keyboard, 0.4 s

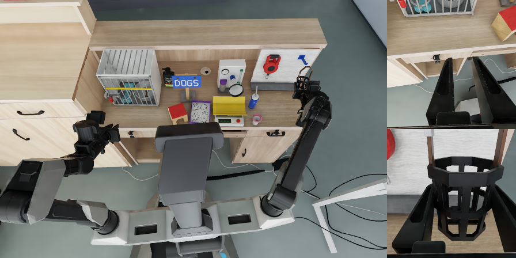R 521 849 686, 2 10 99, 100 -2 -2, 52. L -322 733 395, 10 55 83, 99 -4 -9, 19. Camera 997, -1 89 46, 100 2 0

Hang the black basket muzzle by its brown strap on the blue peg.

R> r5 w3 i3 x41
